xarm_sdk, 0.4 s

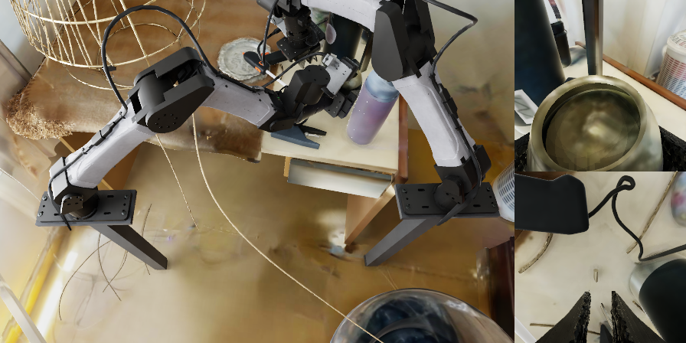R 377 -111 51, 12 -21 -97, 49 -84 24, 21. L 294 -208 59, 61 -74 -28, -77 -64 -1, 78. Camera -280 5 748, 44 1 -90, -1 -100 -2
right.set_servo_cartesian([376.9, -111.4, 50.8, 166.2, 0.2, 30.0])
right.set_gripper_position(189)
left.set_servo_cartesian([294.2, -208.5, 59.2, -177.3, -73.5, -53.1])
left.set_gripper_position(706)

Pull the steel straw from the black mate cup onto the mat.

right.set_servo_cartesian([359.3, -123.9, 39.3, 165.9, 5.6, 29.0])
right.set_gripper_position(200)
left.set_gripper_position(454)
